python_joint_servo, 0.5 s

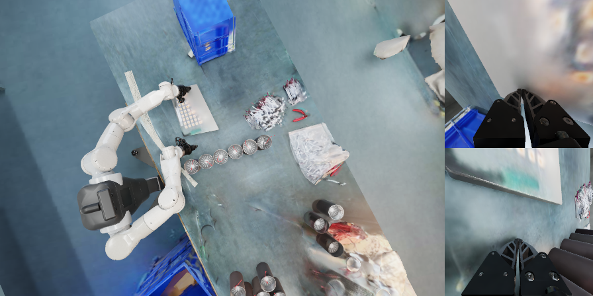R joints -6 -109 -41 -73 102 44 -42, 414 163 19, 59 8 -81, 81 -11 58, 0. L joints 65 -38 -74 -54 58 -20 -45, 498 587 24, 47 21 -86, -88 22 -43, 0. Camera 573 30 1333, 2 5 -100, 95 -32 0
right.servo_j([-0.105, -1.894, -0.711, -1.275, 1.773, 0.769, -0.728])
right.gripper.move(0.000)
left.servo_j([1.130, -0.671, -1.296, -0.951, 1.019, -0.349, -0.791])
left.gripper.move(0.000)

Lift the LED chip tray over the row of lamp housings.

right.servo_j([-0.105, -1.894, -0.711, -1.276, 1.774, 0.768, -0.728])
left.servo_j([1.081, -0.682, -1.300, -0.920, 0.916, -0.499, -0.898])
